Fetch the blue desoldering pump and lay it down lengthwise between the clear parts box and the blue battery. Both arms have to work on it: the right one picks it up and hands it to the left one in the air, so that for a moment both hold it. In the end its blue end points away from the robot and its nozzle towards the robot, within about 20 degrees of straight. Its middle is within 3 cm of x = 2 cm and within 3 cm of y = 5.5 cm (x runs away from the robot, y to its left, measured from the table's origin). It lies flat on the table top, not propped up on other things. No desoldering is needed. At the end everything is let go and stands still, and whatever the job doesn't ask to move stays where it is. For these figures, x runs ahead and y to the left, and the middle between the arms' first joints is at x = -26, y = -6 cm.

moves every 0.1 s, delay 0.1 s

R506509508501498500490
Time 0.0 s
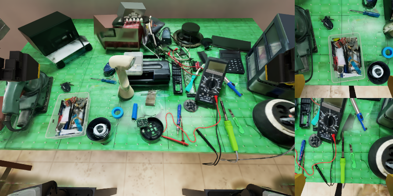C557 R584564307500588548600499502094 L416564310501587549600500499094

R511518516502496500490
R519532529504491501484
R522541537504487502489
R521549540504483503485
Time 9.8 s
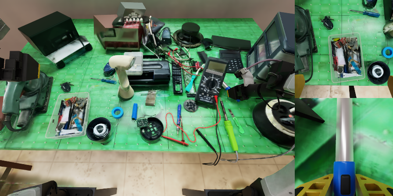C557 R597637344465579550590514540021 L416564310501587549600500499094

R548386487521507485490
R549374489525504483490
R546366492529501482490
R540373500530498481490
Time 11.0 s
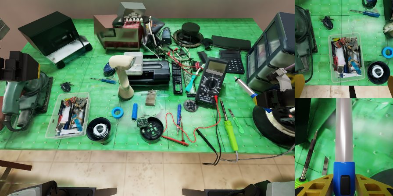C557 R607616323467582547593519532021 L416564310501587549600500499094

R515429516521499485490
R507447509515499489490
R503464503510500493490
R502477501506501495490
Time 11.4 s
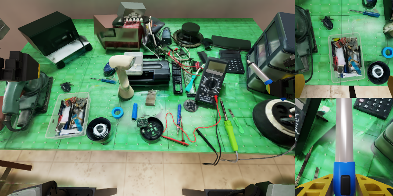C557 R612601328475576560593503536021 L416564310501587549600500499094

R502486500503501497490
R502493500
R501498500
hold
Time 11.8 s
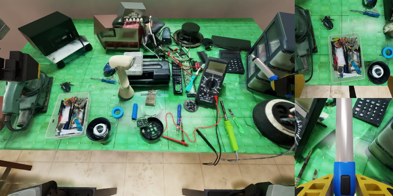C557 R612597328477574563593498536021 L416564310501587549600500499094

hold
R492500490500498500490 L514502496501505499494
R483500480500495500490 L527504492501509499494
R463504466500482502490 L548506485503517498492
R444513456498469504490 L562504480505522497494
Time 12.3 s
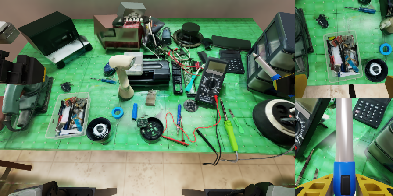C557 R610594325477573564593496538021 L421566309505588547600499492088

R433519458500460505490 L569504477506525496491
R428519464503456504490 L571507477506526495494
R424518470505456503490 L571511478505528494492
R419517473505456504490 L571513477504529494494
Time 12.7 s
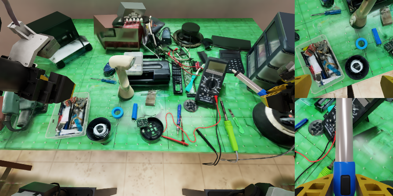C557 R591596311454574549574502567021 L444569303521585548592499462077

R419518475504458505490 L570515478503531494491
R419519475503460506490 L570516477503533493494
R420520476501462506490 L569519478503536493491
R420520476499463507490 L568522478503540494494
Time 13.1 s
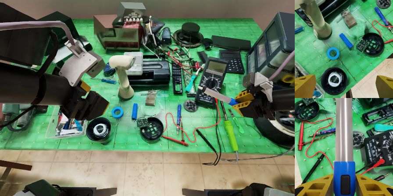C557 R566600306435571527537498593021 L468575298541581542574498432066

R422520477497464507490 L564527481503544495491
R423523479496464506490 L560531483503546495494
R434525482494472505490 L549529485503540496491
R444522485494480504490 L541524485503534496494
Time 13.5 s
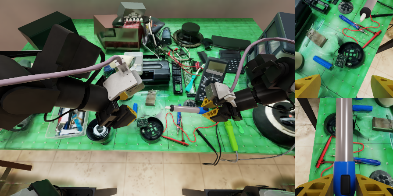C557 R541603301428569500496496600021 L488585296558578524540499409055

R461515489494491503490 L530517487502523496491
R471514490492497502490 L522513490501515496494
R484513490490501502490 L513508491499509497500
R491514488489501501490 L508504492499506498500
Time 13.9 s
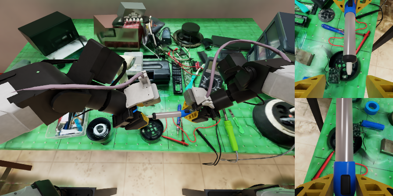C557 R528605300427568493482491598021 L496591295563576514521501402045

R495514487489501501490 L505501493499504498500
R496514488490500501490 L505500494499504498500
R496515488491500501490 L504500494499503498500
R496515488491499501490 L504500494499503498500
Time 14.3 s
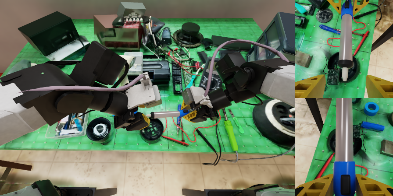C557 R528605300426567493483493598021 L497591294564576513519501402045

R497513490492500500490 L503500495499503498500
R498508494494500500490 L502499497
R499503496 L501499498
R499501498
